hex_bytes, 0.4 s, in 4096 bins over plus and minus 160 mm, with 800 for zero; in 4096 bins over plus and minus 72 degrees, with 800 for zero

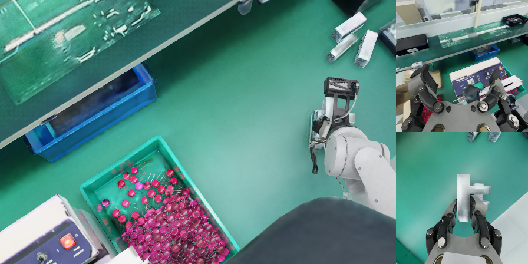R 316 941 342, 8 79 61, 99 0 -13, 26. L -437 555 -127, -25 26 93, 97 1 26, 121. Camera 1060, 0 95 31, 100 0 0

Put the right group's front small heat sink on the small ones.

7D37F78227FB7FF811A96800800800800800800000
